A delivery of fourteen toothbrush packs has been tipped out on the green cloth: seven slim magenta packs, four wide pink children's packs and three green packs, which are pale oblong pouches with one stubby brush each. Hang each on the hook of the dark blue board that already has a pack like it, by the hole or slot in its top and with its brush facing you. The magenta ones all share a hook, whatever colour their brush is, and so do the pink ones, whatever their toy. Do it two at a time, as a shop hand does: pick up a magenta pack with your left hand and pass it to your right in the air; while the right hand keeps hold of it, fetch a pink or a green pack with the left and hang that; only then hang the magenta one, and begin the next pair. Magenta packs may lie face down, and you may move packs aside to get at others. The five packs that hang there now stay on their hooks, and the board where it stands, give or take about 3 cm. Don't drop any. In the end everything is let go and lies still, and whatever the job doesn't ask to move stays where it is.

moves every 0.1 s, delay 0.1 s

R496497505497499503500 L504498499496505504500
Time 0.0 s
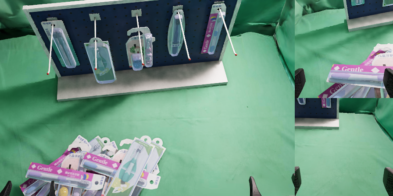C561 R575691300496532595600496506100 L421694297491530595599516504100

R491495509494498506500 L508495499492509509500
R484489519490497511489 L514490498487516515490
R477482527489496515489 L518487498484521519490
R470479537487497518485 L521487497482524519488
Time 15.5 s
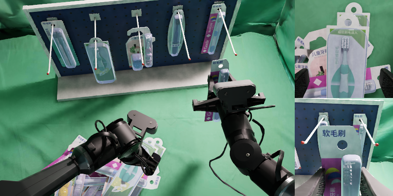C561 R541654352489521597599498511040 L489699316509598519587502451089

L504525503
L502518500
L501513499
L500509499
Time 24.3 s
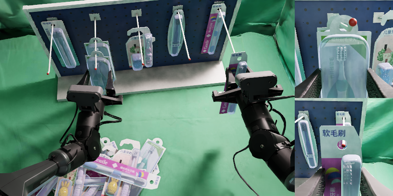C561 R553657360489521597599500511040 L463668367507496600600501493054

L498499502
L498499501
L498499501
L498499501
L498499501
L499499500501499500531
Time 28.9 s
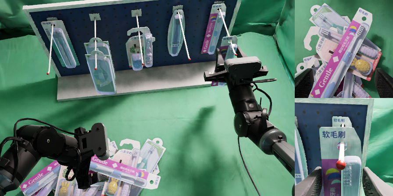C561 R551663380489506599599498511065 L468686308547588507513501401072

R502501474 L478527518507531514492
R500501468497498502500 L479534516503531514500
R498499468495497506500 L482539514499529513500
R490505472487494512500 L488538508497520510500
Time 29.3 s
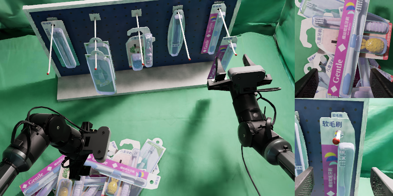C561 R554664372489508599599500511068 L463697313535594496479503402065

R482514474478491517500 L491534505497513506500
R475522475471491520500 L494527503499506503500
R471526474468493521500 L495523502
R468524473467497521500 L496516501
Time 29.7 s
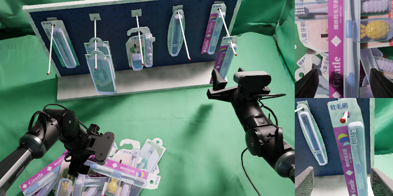C561 R548670364478531592596525515068 L461706314529595488467498405065

R466521472467500520500 L496510500
R467519472468502518500 L497506500
R468517473469504517500 L497505499
R473514476473505513500 L497504499
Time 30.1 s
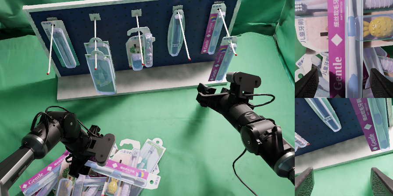C561 R538677355470556577588547500068 L461707315529595489467499406065

R476512479478504509500 L497504499
R482511484483504506500 L497503500
R486510488487503504500 L498502500
R492506493492502501500
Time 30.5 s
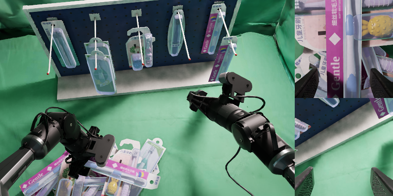C561 R532680349468568566583554485068 L460708314529595489468499405065

R495503496496500500500
R497502497
R497501498
R497502498
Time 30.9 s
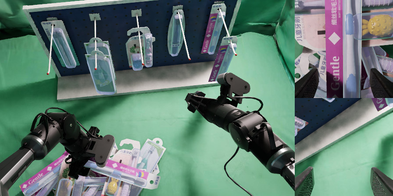C561 R531680349468569565583554483068 L460708314529595489468499405065

R497502498
R497501498
R498501499
hold
hold
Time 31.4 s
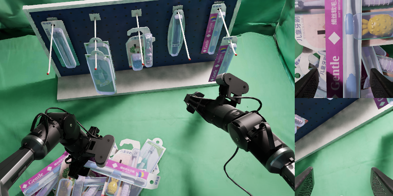C561 R531681348468570564583553484068 L460708314529595489468499405065

hold
hold
L500500500500500500464
L500500500500500500464
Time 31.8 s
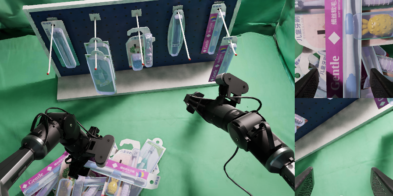C561 R531681348468570564583553484068 L460708314529595489468499405050

L500500500500500500479
L500500500500500500490
L500500500500500500490
L500500500500500500490
R492498496497501501500 L501488500500499500490
R484496492495502502500 L501476500
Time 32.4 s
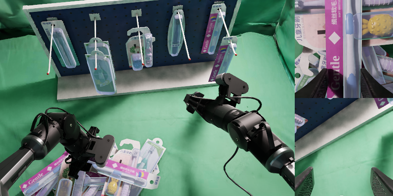C561 R530680348468570563583553484068 L460708314529595489468499405039

R474493487492505503500 L504468501505489499490
R469492484490507504500 L507464501509479499490
R464492481488510504500 L512469502514470500490
R462491479488511503500 L514476503516465501490
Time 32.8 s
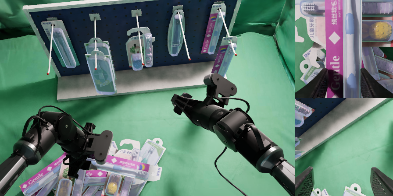C561 R519677343468575558579554473068 L461698314529596502485507401039

R461492478488513503500 L515483506519463500490
R461492478489514502500 L515486507520462499490
R464494479490514502500 L514489508521464497490
R468495481492514502500 L513491509521466496490
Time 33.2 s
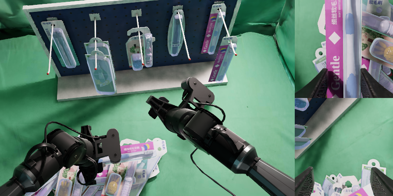C561 R504674335472581551573552457068 L466695315518593532523528407039

R474499486493514501500 L512492509521469495490
R478502490493515500500 L512492508520471493490
R486506496495512499500 L510493507518476493490
R492509501497509499500 L508496506515480494490
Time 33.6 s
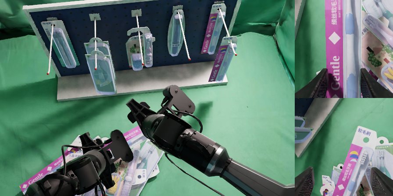C561 R494674330478585548566549443068 L469693318508582556551545427039

R498509504499505499500 L504499504511486496490
R501508506500503499500 L501499502508489497490
R502504505 L501499501505494499490
R502501504 L500499501502496500490
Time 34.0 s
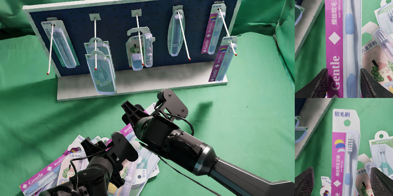C561 R492677330480586547564547440068 L470692319503576565562550439039

R503500504
R503499504
R503499504
R503499504
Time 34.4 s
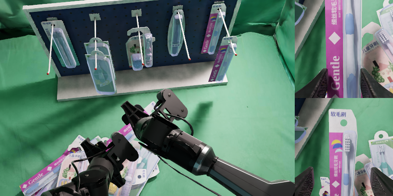C561 R492677330481586547564547440068 L470693319502576565562550440039

R502499503 L501498501
R502500503 L502498501
R501500502 L502498501
L502498501
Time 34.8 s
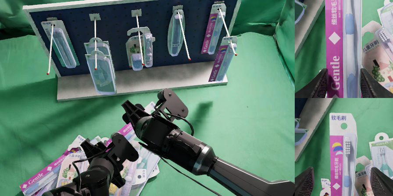C561 R493677331481586548564548440068 L470693319501576565562551440039

hold
hold
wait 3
R499512507499499501500
R497523515497499503500
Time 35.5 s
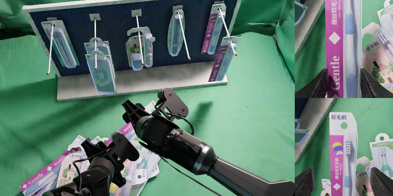C561 R493677332481585549563549440068 L470693319501576566562550440039

R496529517497498502500
R494530513497498501500
R494524509
R494520507
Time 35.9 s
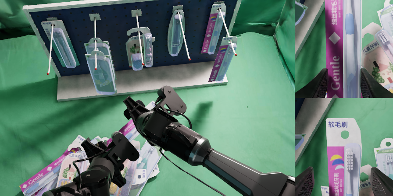C561 R492686338479586547563548439068 L470693319501576566562550440039

R496513504499499500461
R498508500499499500461
R499504498499499500475
R499502498499500500490
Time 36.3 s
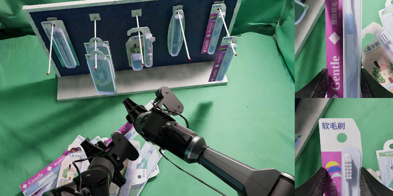C561 R491689339479586546563548439040 L470692319501575566563551441039

R499502498499500500490
R499502498499499500490
R499501498
R499501499
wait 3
L500500500500500500528
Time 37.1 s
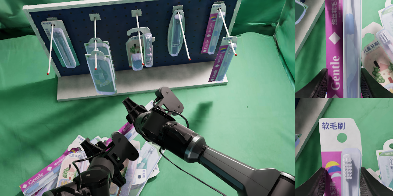C561 R491689339478586546563548439040 L470693319501576565563550441039

L500500500500500500528
L499500500500500500518
hold
R500498500
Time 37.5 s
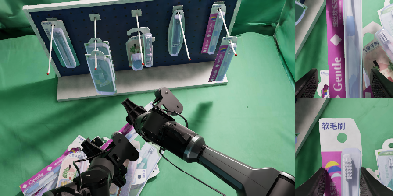C561 R491690338478587545564547440040 L470693319501576565562551440066

R500498500
R500498500
R501498500 L495493490
R501498500 L491486480
R511497512505498500490 L485486478496494497509
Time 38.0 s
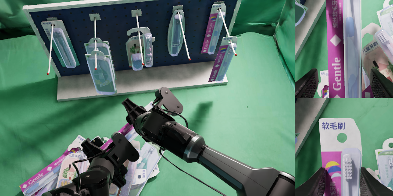C561 R491690338478587545564547439040 L471690317503575567562551440066

R522496523509495499490 L479491479491488494509
R540490533514488498490 L471498483486480490521
R553484537518481498490 L466500487482475487517
R558475528520477498490 L461501490481471485516
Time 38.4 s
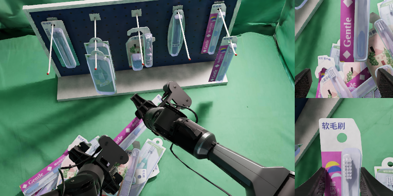C561 R502689347475582552570552452040 L463688311500582558577537448090

R557469517520475498490 L460502490480470484509
R552467506521477497490 L462503490482471485505
R549467502522480496490 L465503489483473485500
R549467499525484493490 L472502490486477487500
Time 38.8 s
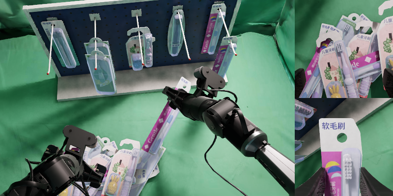C561 R520680351462571559580557483040 L449689309497592540595515473099

R550467499528487491490 L478501491488481489500
R550466498531492486490 L485500493491486492500
R551465499534496482490 L490499494494490494500
R549467501534502478490 L495499496496495496500
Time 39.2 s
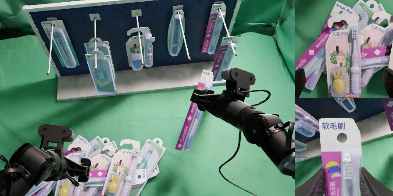C561 R536670350461555573587548511040 L442690307499595530600504491099

R548470504533506475490 L498498497498498497500
R541474509530509476490 L500498498
R536476512528510475490 L501498498
R528481512523510477490 L501498498
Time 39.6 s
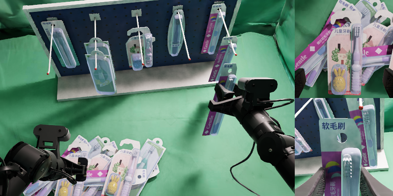C561 R549662353477535591597519518040 L442690306500596529600502492099

R522484511518509480490 L501498498
R513492512510507489490 L501498498
R507500514505504494490
R503504511502502498490
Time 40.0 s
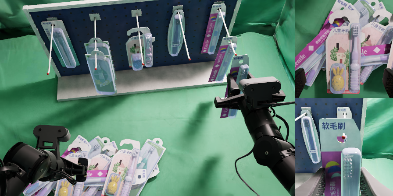C561 R554659357488524596599501512040 L442689306501596528600501492099

R502500507
R502496504
R502495503
R502496503
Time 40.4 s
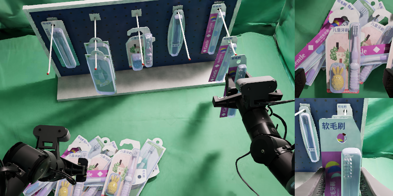C561 R553660357487524596599501513040 L442689306502596528600501492099

R503496503
R502497503
R501498502
hold
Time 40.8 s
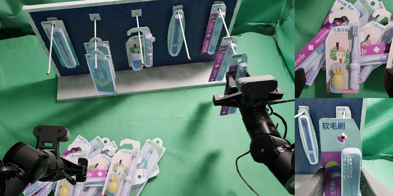C561 R553659358488522597599500512040 L442689306502596528600501492099

hold
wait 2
L499514506492500500500
L499526513484500500500
L500540513479501501500
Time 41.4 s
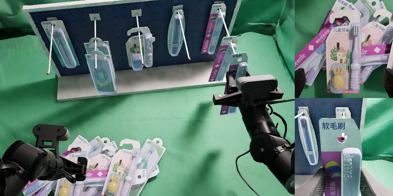C561 R554659358488522597599500512040 L441691308502597523600500493099

L501548509478502502500
L501544504484501502500
L503537504491501501500
L503528504497501500500
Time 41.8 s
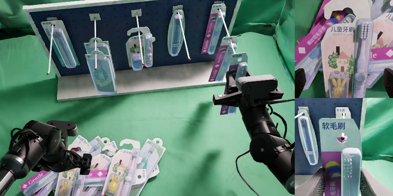C561 R554659358488522597599500512040 L441705310500600501600500492099

L502525501
L501518499
L500512498
L500508498
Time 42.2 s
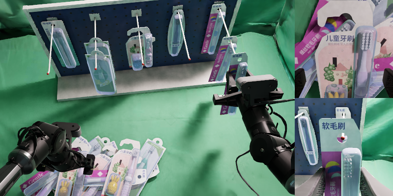C561 R554659358488522597599500512040 L442710311500600501600500492099

L500508497
L500507497
L500507497
L500505498
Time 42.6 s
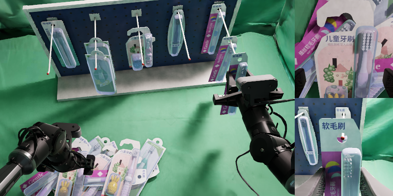C561 R554659358489522597599500512040 L442711310500600501600500492099

L500503499
L500502499
hold
hold
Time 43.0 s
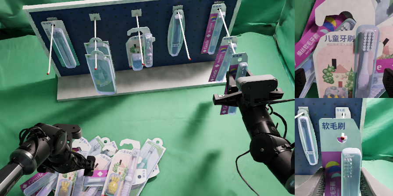C561 R554659358489522597599500512040 L442711310500600500600500492099

hold
hold
L500500500500500500472
L500500500500500500472
L500500500500500500485
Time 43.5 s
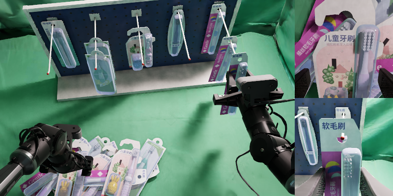C561 R554659358489522597599500512040 L442712310500600500600500492083

L500500500500500500489
L500500500500500500489
L500500500500500500489
L501488501
L501476501501500499490
L507464505509502492490
L512456507516503484490
